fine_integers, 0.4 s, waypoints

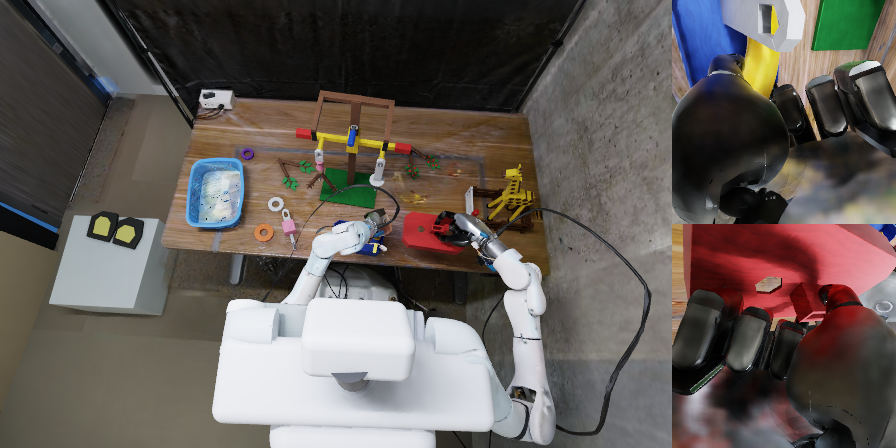R 355 -267 220, 8 66 -75, -99 13 1, 18, tips -25 -147 237, -25 -174 238, -7 -144 142, 13 -145 137, 32 -150 128. L 381 -74 84, 16 26 -95, 73 -68 -6, 31, tips -34 148 232, -34 188 232, -12 152 144, 5 158 133, 24 163 123. Camera -47 28 1254, 36 2 -93, 6 -100 0
35471,-26713,22004,-16638,19039,6450,1776,-2526,-14732,23675,-2483,-17386,23808,-736,-14394,14181,1267,-14537,13700,3201,-15008,12833,38076,-7356,8374,-27017,-11657,-3798,3105,-3362,14834,23200,-3407,18771,23250,-1223,15237,14404,537,15827,13291,2391,16259,12319

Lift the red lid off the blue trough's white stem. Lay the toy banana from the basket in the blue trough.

35498,-26717,22030,-16640,19034,6426,0,-2529,-14723,23679,-2473,-17352,23795,-736,-14394,14180,1267,-14537,13700,3201,-15008,12833,38172,-7644,9374,-27117,-11768,-4026,3336,-3362,14836,23199,-3398,18746,23244,-1223,15238,14403,538,15826,13292,2390,16262,12317
